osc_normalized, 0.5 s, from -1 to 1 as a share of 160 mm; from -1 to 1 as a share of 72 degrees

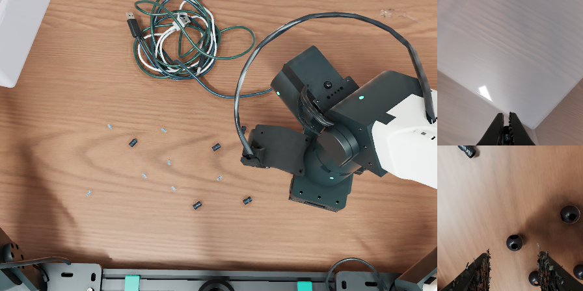R 154 -119 57, 1 12 -99, 98 -20 -2, 34. L 403 439 160, 15 6 -99, 42 -91 1, 6. Camera -8 -9 685, 32 2 -95, 3 -100 -1

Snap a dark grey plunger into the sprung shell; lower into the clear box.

[-0.019, -0.016, -0.080, -0.023, 0.008, 0.023, 0.25, 0.069, 0.031, -0.542, -0.049, 0.094, -0.003, 1.00]
